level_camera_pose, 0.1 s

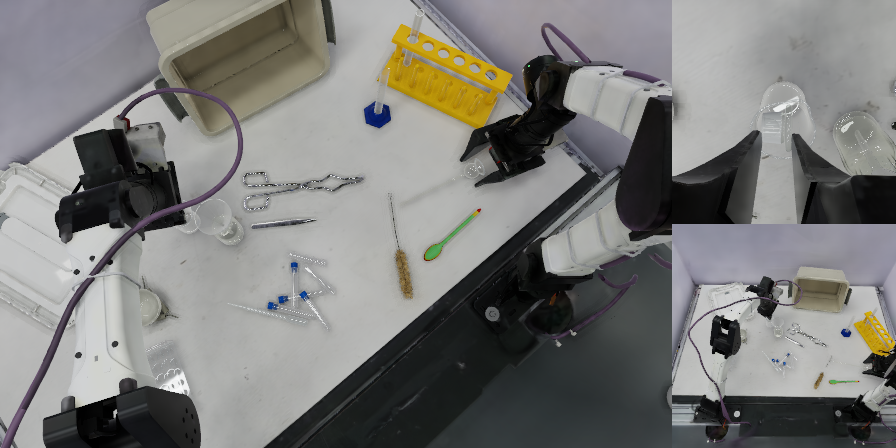R 260 770 299, -24 96 -11, -43 -1 90, 53. L -287 714 198, -7 92 39, 98 0 18, 21. Camera 791, -1 97 24, 100 1 0
R565692325476596489457499590053 L428678299493592539598500518021

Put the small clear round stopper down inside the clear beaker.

R565693324476596489456499590054 L428678300492591541598500518007
